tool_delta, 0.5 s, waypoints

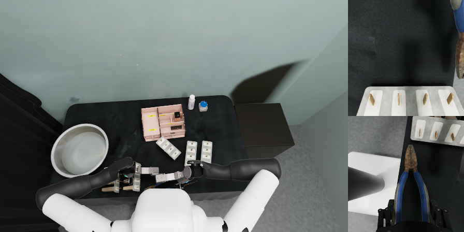R -40 1125 160, -52 85 -10, -18 1 98, 65. L -256 1170 210, -11 99 0, 4 0 -100, 62. Camera 1227, 0 88 47, 100 0 0

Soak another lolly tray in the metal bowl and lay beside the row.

R500500500500500500489 L500503502499500500459
